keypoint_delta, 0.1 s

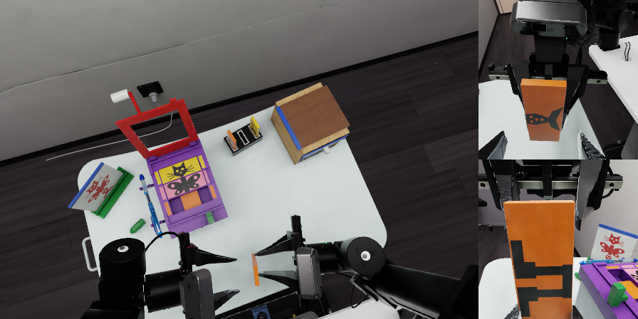R 48 621 -60, -100 3 -9, -9 -14 99, 33. L -9 570 -75, 94 31 14, 11 14 -98, 51. Camera 807, 1 97 23, 100 -1 0

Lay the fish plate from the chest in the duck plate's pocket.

R500500500499498511501501489 L509504502501500496499499504
